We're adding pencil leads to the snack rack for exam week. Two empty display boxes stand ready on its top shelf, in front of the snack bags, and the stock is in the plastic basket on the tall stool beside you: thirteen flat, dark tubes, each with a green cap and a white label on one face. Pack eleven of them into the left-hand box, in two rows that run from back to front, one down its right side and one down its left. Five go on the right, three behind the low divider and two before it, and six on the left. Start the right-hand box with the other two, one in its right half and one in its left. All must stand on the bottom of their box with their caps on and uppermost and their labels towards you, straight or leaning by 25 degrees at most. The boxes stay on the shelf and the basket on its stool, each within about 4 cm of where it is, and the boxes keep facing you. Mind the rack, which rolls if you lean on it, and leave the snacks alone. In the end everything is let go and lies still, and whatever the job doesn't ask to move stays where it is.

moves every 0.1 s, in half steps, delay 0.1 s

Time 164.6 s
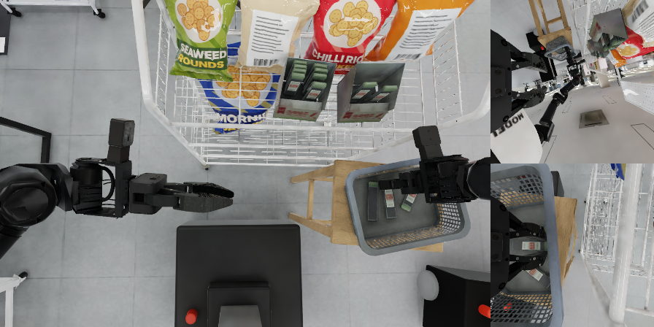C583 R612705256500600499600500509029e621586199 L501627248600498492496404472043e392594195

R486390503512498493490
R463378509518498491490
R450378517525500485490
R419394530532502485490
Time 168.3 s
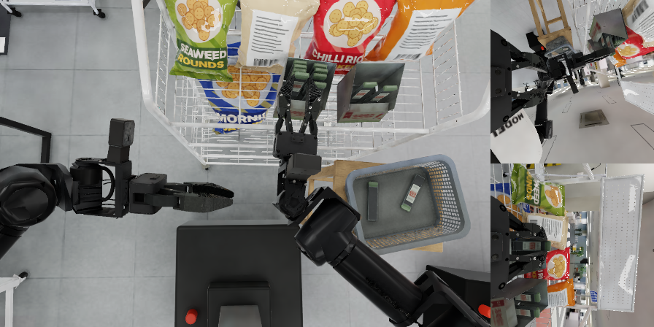C583 R535643312512502599599500488028e585617188 L501627248600498492496404472043e392594195

R496544502
R496522502
R496514502
R496506499
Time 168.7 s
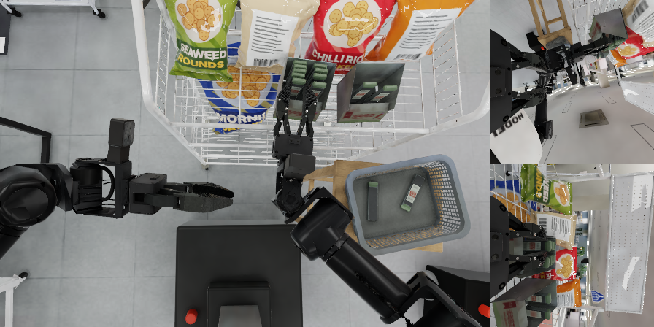C583 R535649312512503599599499488028e581618188 L501627248600498492496404472043e392594195

R496502499
R496502499
R496502499
R494502498
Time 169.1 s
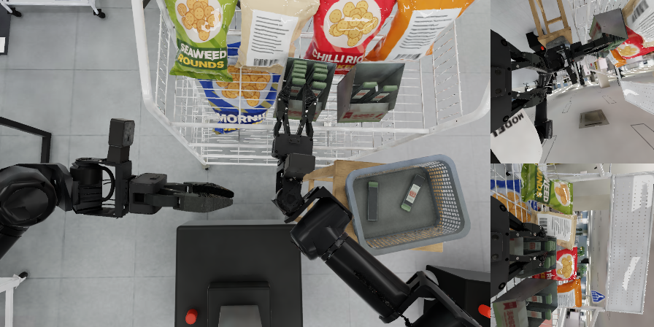C583 R535650312512503599599499488028e581618189 L501627248600498492496404472043e392594195

R494500498
R497500498
hold
hold
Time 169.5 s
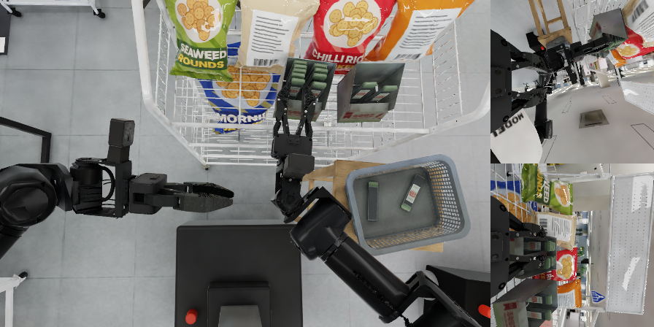C583 R535649312512503599599499488028e581618189 L501627248600498492496404472043e392594195

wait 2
R500502500500500500514
R500502500500500500508
R500502500500502500505
hold
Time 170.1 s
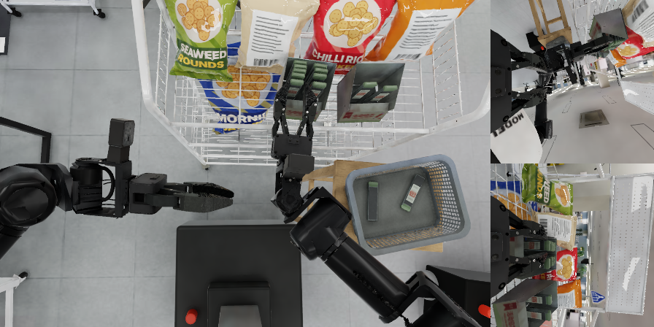C583 R535650312512503599599499488035e581619189 L501627248600498492496404472043e392594195

hold
hold
R500498486
R497498469
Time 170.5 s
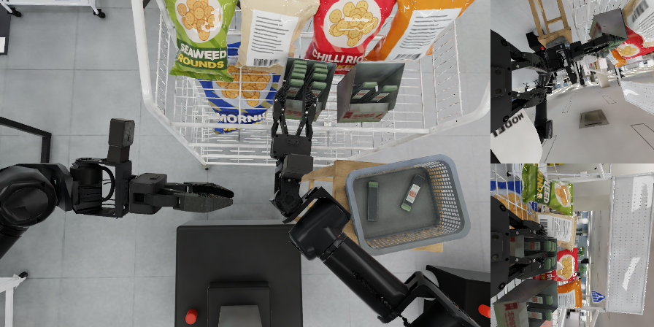C583 R535649312513502599599499487035e582618187 L501627248600498492496404472043e392594195

R496504439501494496500
R497508418500490493500
R516518416501478481500
R530522424503466471500
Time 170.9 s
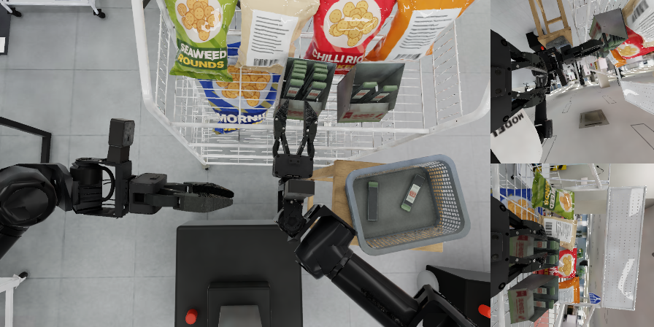C583 R534650300507501600600495494035e588616182 L501627248600498492496404472043e392594195

R561534435502456458500
R570540439500448454500
R586542445498450450500e605416492
R589544447499452448500e585418495
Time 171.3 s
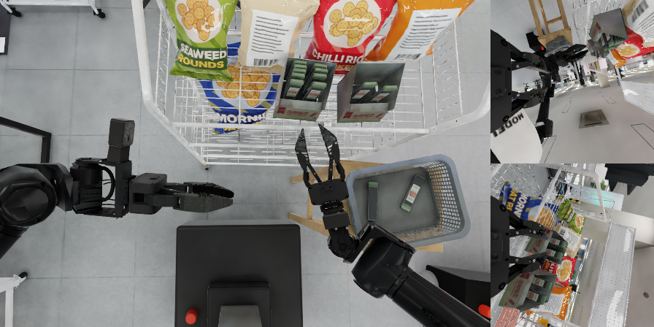C583 R547657285469504595588463530035e612602178 L501627248600498492496404472043e392594195

R596544452496454449500
R602544456493456447500
R600540457493456447500
R597540457492456448500
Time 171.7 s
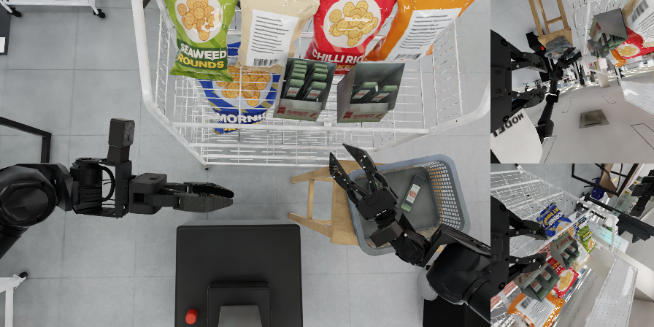C583 R565666274444524579553438557035e625586180 L501627248600498492496404472043e392594195

R600542459490458447500
R601540462488458446500
R601538462488458446500
R601536465487458448500
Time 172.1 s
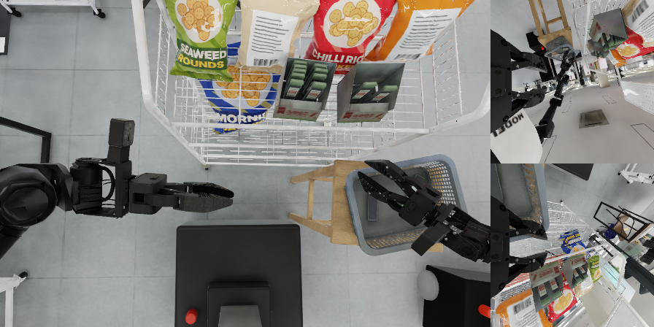C583 R585676264437554555506432573035e631574184 L501627248600498492496404472043e392594195

R600538467486460447500
R601536472487460448500
R598534473487460448500
R599534475487460445500
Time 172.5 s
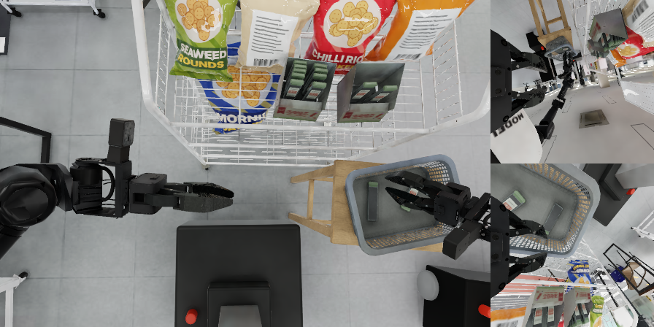C583 R605685255450582529459449575035e633569187 L501627248600498492496404472043e392594195

R591532477488458443500
R585530478488458443500
R570526480489460444500
R557528481490460447500
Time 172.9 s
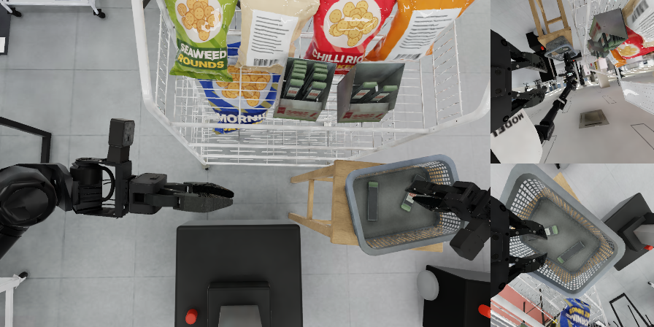C583 R623692249480597510426478563035e633567189 L501627248600498492496404472043e392594195

R529520486494470467500
R512512496496482481500
R507506500500492490500
R496502502
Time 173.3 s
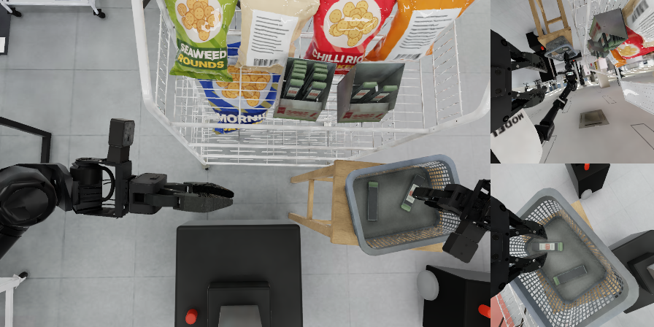C583 R630695246502600504412500548035e632568190 L501627248600498492496404472043e392594195

hold
hold
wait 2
R498504496504500498507
R496506492505500496507
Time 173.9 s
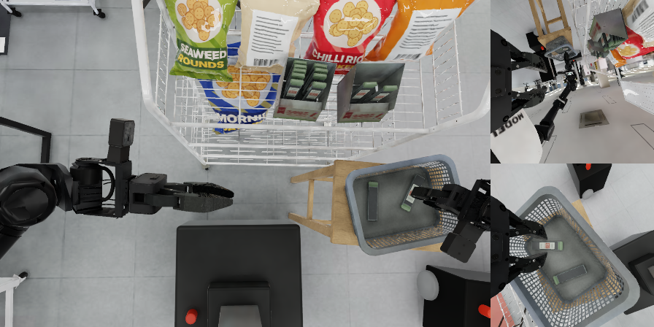C583 R629696246502600505412499548036e632568189 L501627248600498492496404472043e392594195

R490514479509500494506
R488518475516500491500
R485524468513498492500
R484528470509498494500
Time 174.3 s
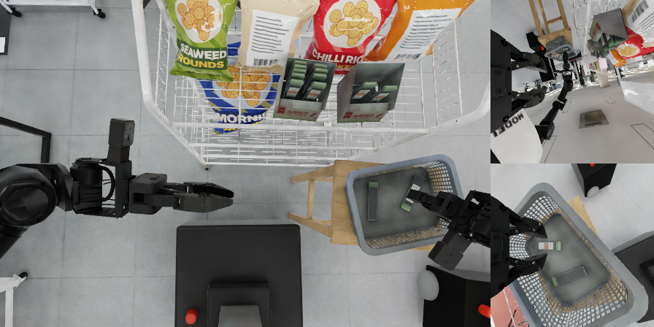C583 R628699243508598515412500548042e634565186 L501627248600498492496404472043e392594195

R490528483505500496500
R493530488
R497526498
R501522498
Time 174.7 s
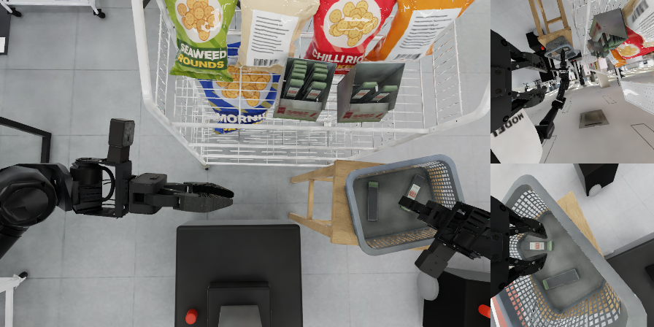C583 R627703241510598517412500548042e633567185 L501627248600498492496404472043e392594195

R500516500
R498510499
R499504502
hold
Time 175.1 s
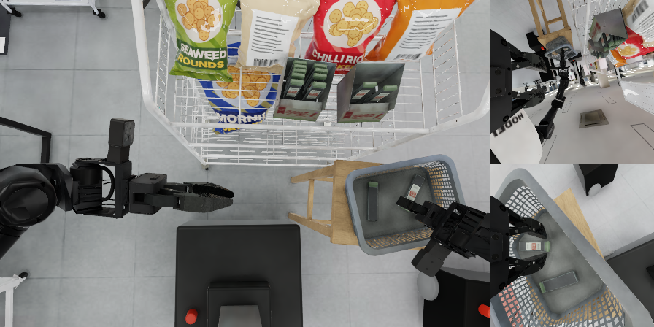C583 R627706241510598517413501548042e633569185 L501627248600498492496404472043e392594195

hold
hold
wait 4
R500500500503500499477
R500500500503500499477
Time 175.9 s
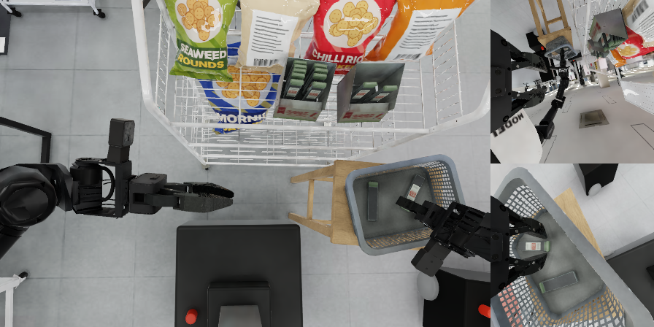C583 R627706241510598518413500548040e633570185 L501627248600498492496404472043e392594195

R499502494500500500482
R497502493499500502492
R498502496500500500492
R498502496500500500492
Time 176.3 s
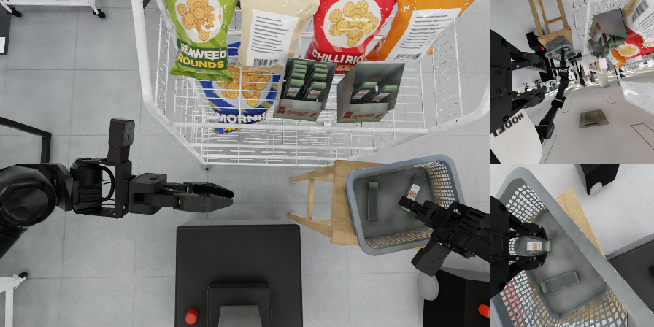C583 R627706242510598519412500548029e633569185 L501627248600498492496404472043e392594195

R495486497499502502490
R492468494497502505490
R482440505495510518490
R471422514493518532490
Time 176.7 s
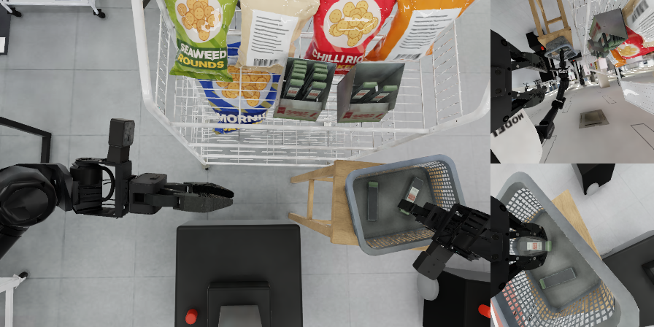C583 R624703239506599515414497550029e634566185 L501627248600498492496404472043e392594195

R454420525493526549490
R441430523493534560490
R439440519494542562490
R437444515497546561490
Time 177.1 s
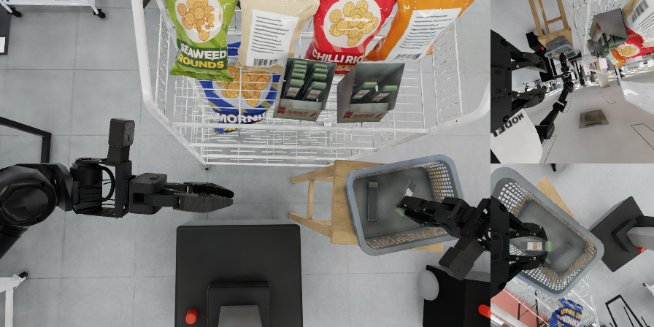C583 R609687241465593512437467570029e635560185 L501627248600498492496404472043e392594195

R429446508499548562490
R430450500498548559490
R428446502498548557490
R426442505496550555490
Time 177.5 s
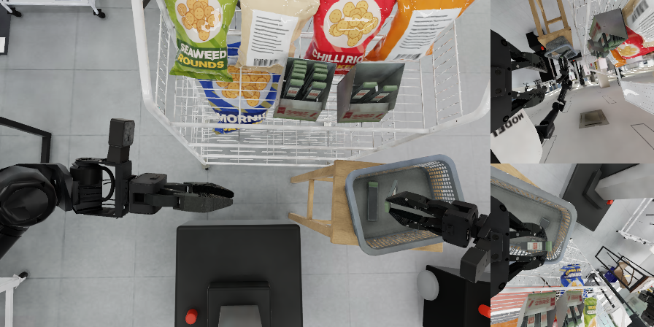C583 R595675243437572527479450584029e635561184 L501627248600498492496404472043e392594195

R426438517498550552490
R424436523500548550490
R423434539499546548490
R421434548498546545490
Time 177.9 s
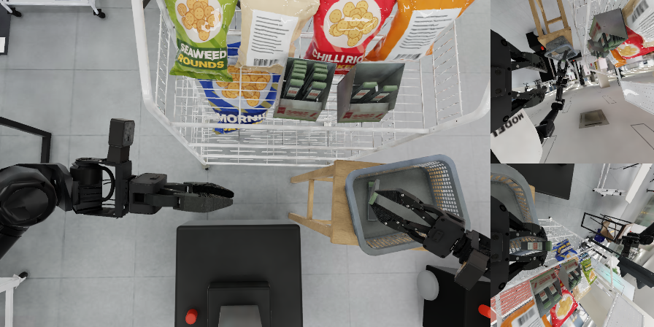C583 R579662249428545553530451582029e635562181 L501627248600498492496404472043e392594195

R418432563499546540490
R418432567497546537490
R418432577498546535490
R418432582498544535490
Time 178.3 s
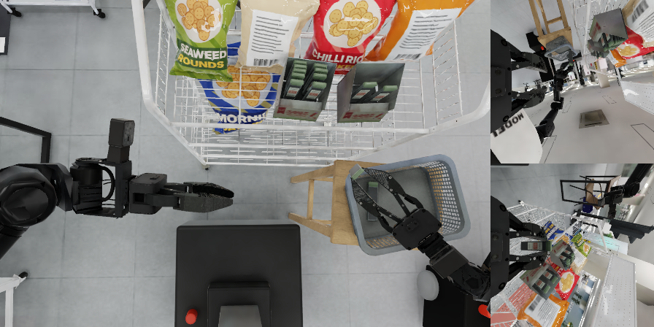C583 R562647265444526579572468562029e634566181 L501627248600498492496404472043e392594195

R419432590497546532490
R420432596497548529490
R418438599498548528490e450612502
R420442603498548525490e422636512
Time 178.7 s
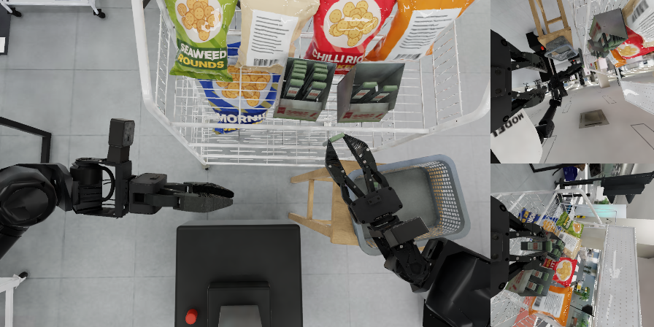C583 R549638281467520592592485536029e629578182 L501627248600498492496404472043e392594195

R432456599495550521490
R436466597496548517490
R453478572499534512490
R471486550500522507490
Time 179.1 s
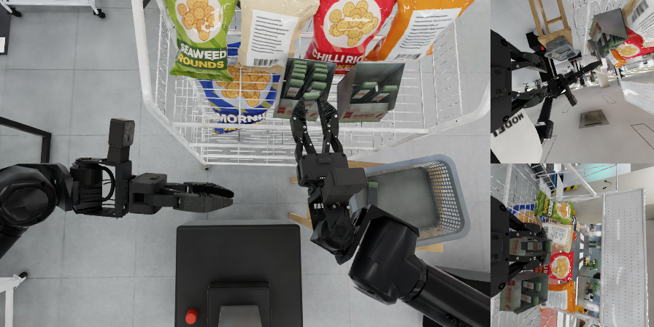C583 R535632299497522598600499504029e610603187 L501627248600498492496404472043e392594195

R495496525500512500490
R498492511
R507498505
R505498503
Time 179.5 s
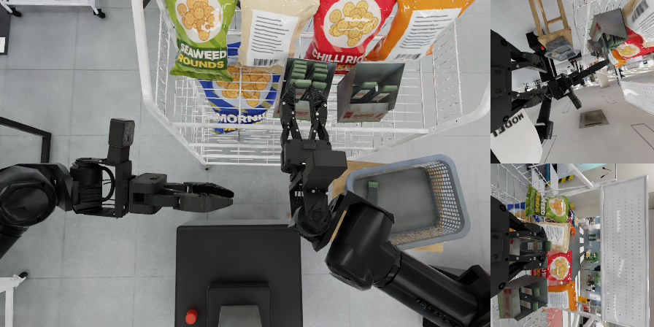C583 R533631303503522597600501496029e602609190 L501627248600498492496404472043e392594195

R505496503
R505496503
R503496502
R503498502
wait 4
R501504513497506501490
R503508524497512501490
R499526526499512502490
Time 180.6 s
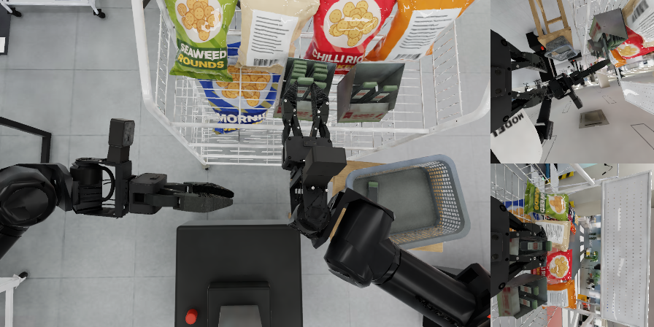C583 R534631306508523597600500492029e599610191 L501627248600498492496404472043e392594195

R500548522497510501490
R500560510497506501490
R497552501
R496548495
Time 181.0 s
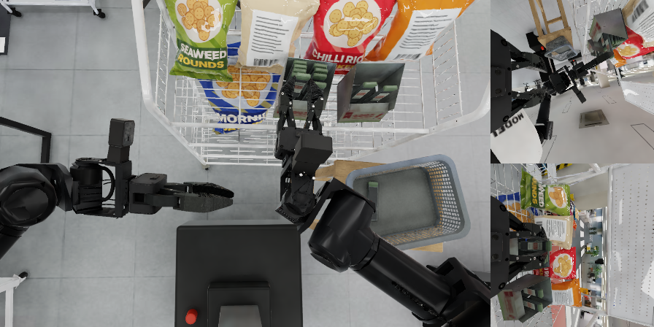C583 R535640309513522597599500487029e594613192 L501627248600498492496404472043e392594195

R495536494
R495528497
R495526497
R496524495
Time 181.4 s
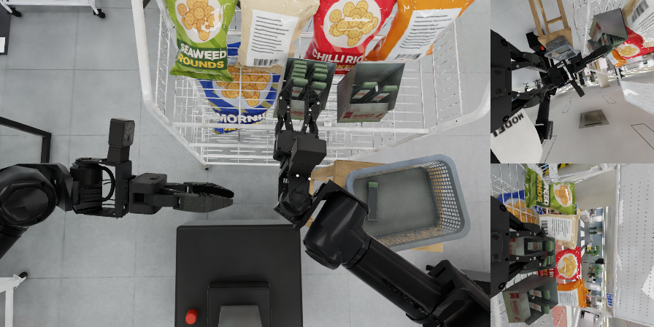C583 R535645309513523597599500487029e592614192 L501627248600498492496404472043e392594195

R496522495
R495520497
R493516495
R493516495
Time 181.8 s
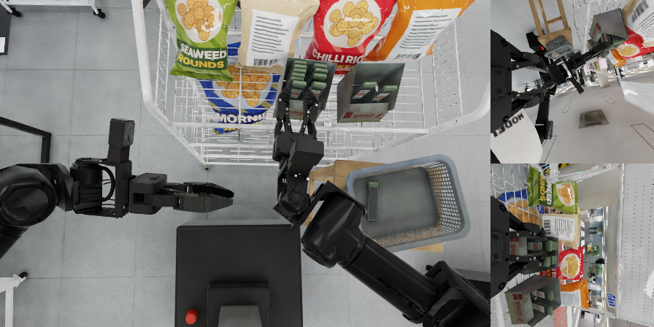C583 R535648309513523597599500487029e591615191 L501627248600498492496404472043e392594195

R495518497
R496514495
R496508495
R495504497e492504490
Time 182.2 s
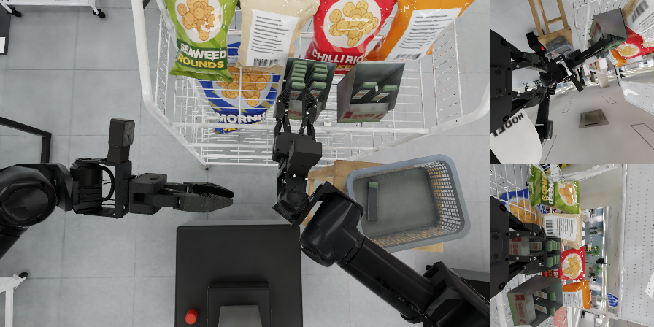C583 R535650309513523596599500487029e590615191 L501627248600498492496404472043e392594195

R495504497e492504490
R496504495
hold
hold
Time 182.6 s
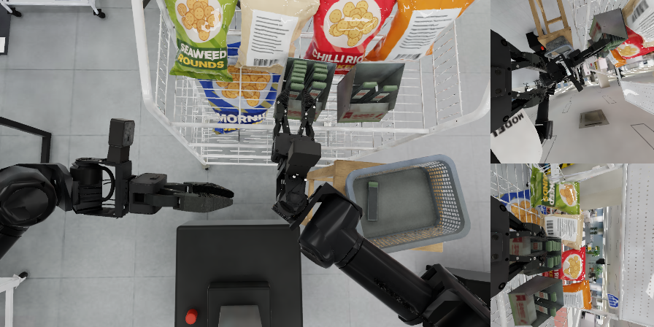C583 R534650309512523596599500487029e589615190 L501627248600498492496404472043e392594195

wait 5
R500500500500500500514
R500500500500500500507
R500500500500500500505
hold
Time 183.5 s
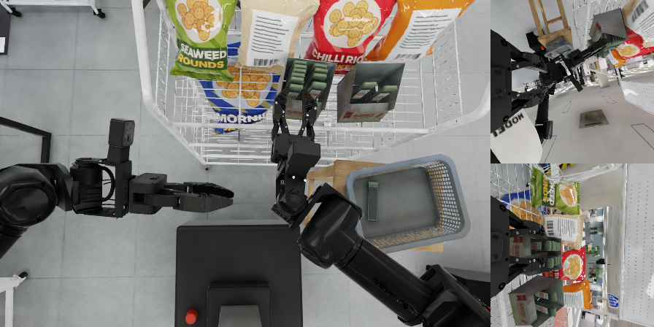C583 R534650309512523596599500487035e589615190 L501627248600498492496404472043e392594195

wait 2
R498496484
R496494466
R499494437496496499500
R501496416491494499500
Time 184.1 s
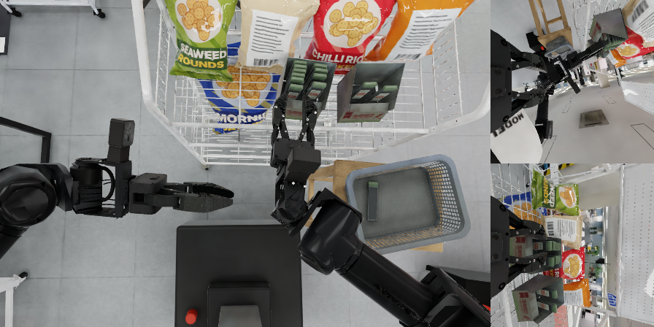C583 R534649304512523596599501487035e592614187 L501627248600498492496404472043e392594195

R528514413477486499500
R547532416463478501500
R583542431456480497500
R595548439450482495500e605402484
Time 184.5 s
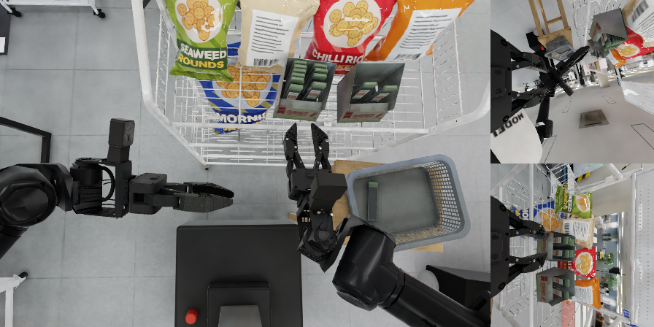C583 R541654287502543590600499499035e608605181 L501627248600498492496404472043e392594195

R607552442447486493500e590400496
R610548444450492492500
R610548444450496492500
R611550443448500491500
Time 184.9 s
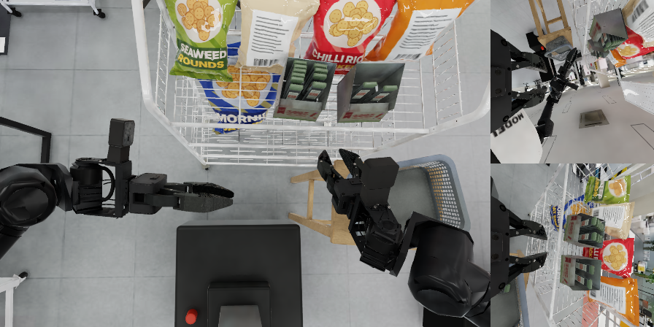C583 R561666274496574567600497509035e625586180 L501627248600498492496404472043e392594195

R615548445451506493500
R613548444452510496500
R610558437452514499500
R605562441454518500500
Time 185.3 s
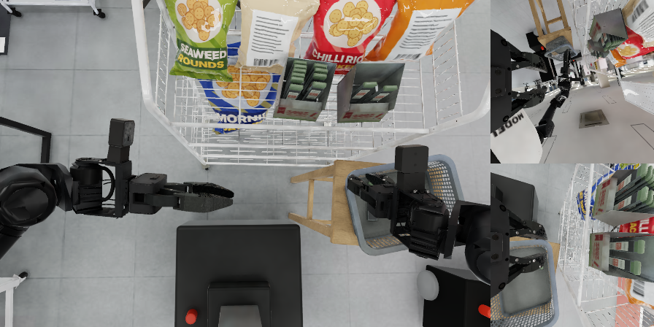C583 R584679258500595531600499505035e631575185 L501627248600498492496404472043e392594195

R593570442457520500500
R578576446461522505500
R550560462471516504500
R536538479483512500500
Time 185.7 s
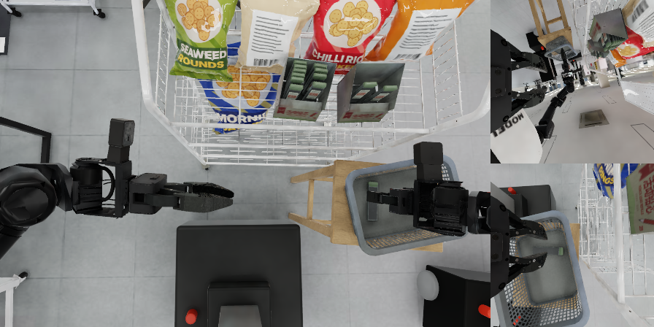C583 R600693246500600503600500493035e629578187 L501627248600498492496404472043e392594195

R512516493493506500500
R505506496
hold
hold
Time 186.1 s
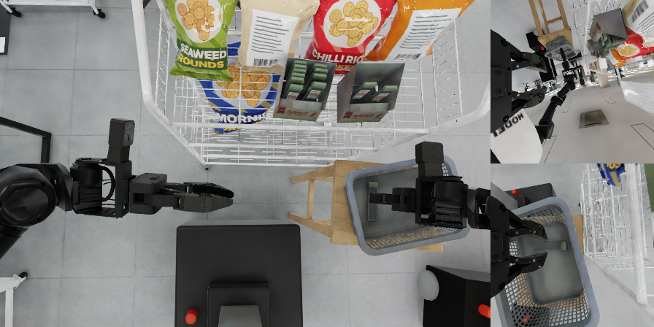C583 R601695246500600500600500490035e627581189 L501627248600498492496404472043e392594195

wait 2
R500508500500500500507
R500516500500498500507
R498530499500496500506
R500538500
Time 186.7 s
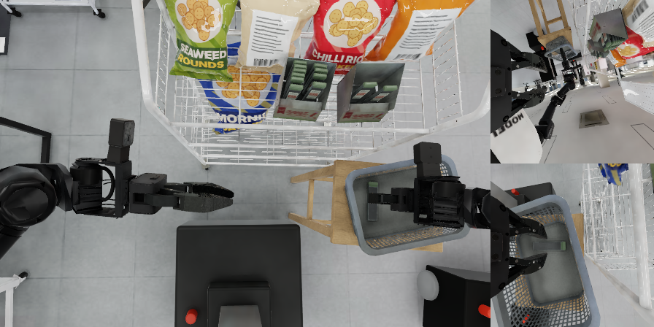C583 R601698246500600500600500491041e626582189 L501627248600498492496404472043e392594195

R498536499
R500530500
R499522502
R500518500
